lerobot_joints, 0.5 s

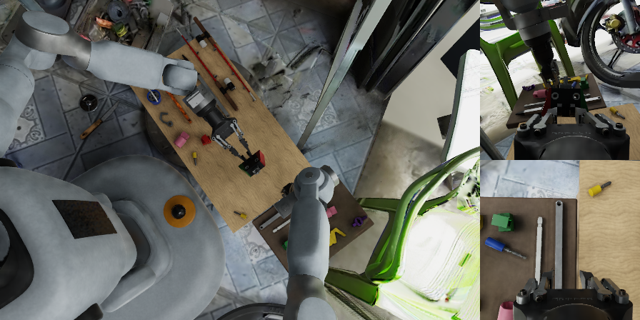R joints 0 60 -72 67 -38 43 -49, 482 -172 206, -7 2 -100, -1 100 2, 40. L joints 23 -45 51 -73 -33 -27 37, 446 13 303, 11 -92 -37, -97 -3 -23, 27. Camera 279 -181 1424, 13 17 -98, 81 -58 0
{"right_j1.pos": 0.4, "right_j2.pos": 59.6, "right_j3.pos": -72.3, "right_j4.pos": 67.3, "right_j5.pos": -38.4, "right_j6.pos": 43.3, "right_j7.pos": -48.9, "right_grip.pos": 39, "left_j1.pos": 23.3, "left_j2.pos": -45.2, "left_j3.pos": 50.7, "left_j4.pos": -73.4, "left_j5.pos": -32.8, "left_j6.pos": -27.2, "left_j7.pos": 36.6, "left_grip.pos": 26}

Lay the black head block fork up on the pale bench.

{"right_j1.pos": 0.4, "right_j2.pos": 59.4, "right_j3.pos": -72.4, "right_j4.pos": 67.0, "right_j5.pos": -38.5, "right_j6.pos": 43.3, "right_j7.pos": -49.1, "right_grip.pos": 39, "left_j1.pos": 32.2, "left_j2.pos": -42.6, "left_j3.pos": 45.0, "left_j4.pos": -83.7, "left_j5.pos": -39.4, "left_j6.pos": -14.4, "left_j7.pos": 20.8, "left_grip.pos": 0}
